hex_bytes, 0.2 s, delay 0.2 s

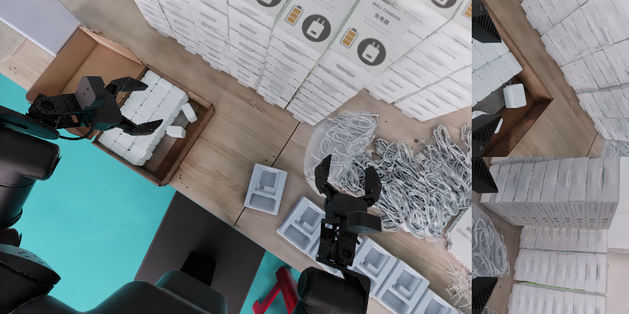R 316 565 59, 28 27 92, 96 -3 -28, 108. L -231 579 213, 57 72 38, 38 18 -91, 97. Camera 707, 0 99 10, 100 0 0

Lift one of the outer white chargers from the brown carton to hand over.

8008008008008008000008478088516F6749A22419
